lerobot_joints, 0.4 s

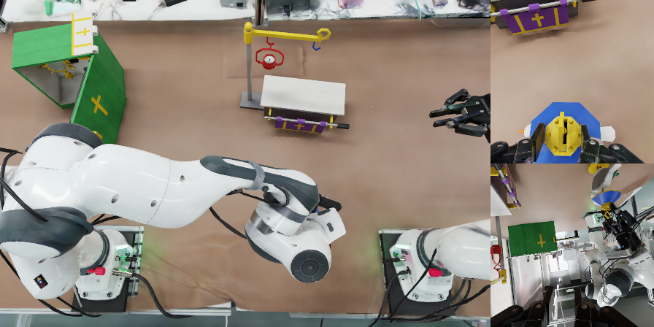R joints 13 -27 -43 -149 46 83 58, 306 -445 371, -10 97 -21, -99 -7 14, 24. L joints -52 25 -39 -109 54 127 -102, 111 -127 173, 46 -15 -87, -36 -93 -3, 42. Camera -38 26 1051, 32 2 -95, 0 -100 -2
{"right_j1.pos": 13.0, "right_j2.pos": -26.6, "right_j3.pos": -43.1, "right_j4.pos": -149.2, "right_j5.pos": 46.4, "right_j6.pos": 82.7, "right_j7.pos": 57.6, "right_grip.pos": 28, "left_j1.pos": -52.3, "left_j2.pos": 25.5, "left_j3.pos": -38.6, "left_j4.pos": -109.3, "left_j5.pos": 54.4, "left_j6.pos": 126.5, "left_j7.pos": -101.9, "left_grip.pos": 49}

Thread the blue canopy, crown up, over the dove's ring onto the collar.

{"right_j1.pos": 13.0, "right_j2.pos": -26.6, "right_j3.pos": -43.1, "right_j4.pos": -149.2, "right_j5.pos": 46.4, "right_j6.pos": 82.7, "right_j7.pos": 57.6, "right_grip.pos": 28, "left_j1.pos": -51.6, "left_j2.pos": 23.5, "left_j3.pos": -37.6, "left_j4.pos": -112.6, "left_j5.pos": 57.5, "left_j6.pos": 129.8, "left_j7.pos": -104.4, "left_grip.pos": 2}
